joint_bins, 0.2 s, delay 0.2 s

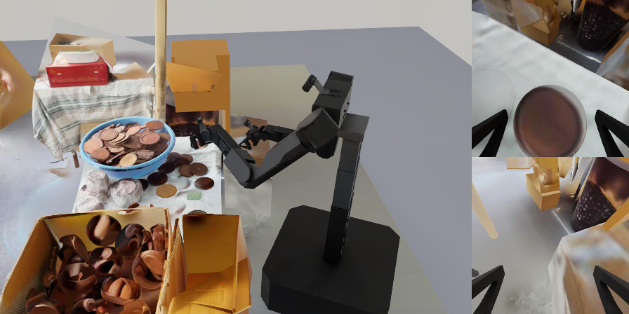R joints -5 9 -1 -85 0 -1 34, 603 -285 -116, 83 -12 -54, -4 -99 15, 99. L joints 44 -8 -41 71 32 6 -56, 722 11 15, 61 -36 -71, -50 -87 1, 98. Torso joints 140. Base. Camera -152 1713 1229, 31 -77 -56, -93 -37 0

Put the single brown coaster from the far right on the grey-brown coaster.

128 128 128 128 128 128 128 253 128 128 128 128 128 128 128 165 128 128 128 128
